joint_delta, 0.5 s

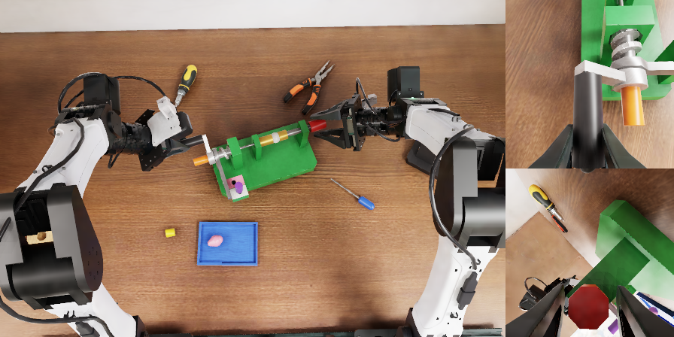R joints -1 125 80 -25 -63 61, 443 -111 81, 18 88 -43, -68 -21 -70, 38. L joints 5 110 75 -42 43 73, 394 174 104, 21 -66 -72, -96 -30 0, 18. Camera 39 34 883, 36 0 -93, -2 -100 -1

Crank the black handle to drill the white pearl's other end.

R500500500500500500501 L474365348543508467485
